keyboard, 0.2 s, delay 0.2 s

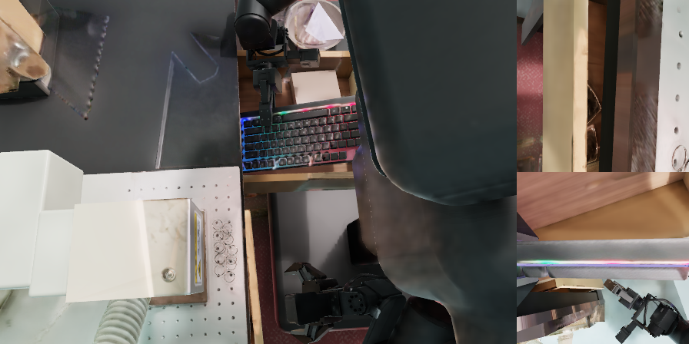R 24 774 362, 1 23 -97, -28 -93 -22, 31. L 61 783 -47, -62 78 -6, -10 0 100, 107. Camera 686, 0 96 29, 100 0 0

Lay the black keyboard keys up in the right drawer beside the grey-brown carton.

R> d1 f8 s1 i3 q2 j4 x31
